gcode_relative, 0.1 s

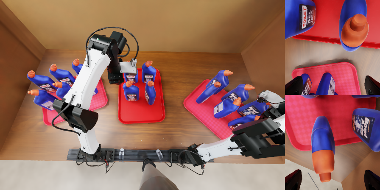R 176 -570 246, 5 -10 -99, 58 -81 11, 72. L 365 126 251, 14 -4 -99, -98 -15 -13, 71. Camera 5 6 811, 42 -1 -91, 1 -100 1

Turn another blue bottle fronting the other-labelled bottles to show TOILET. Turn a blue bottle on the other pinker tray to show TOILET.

T1 G91 G1 X1.2 Y0.9 Z0.3 A0.3 B-0.7 C-5.7 S72.2
T2 G91 G1 X1.8 Y13.9 Z-1.1 A0.1 B0.0 C1.3 S71.8
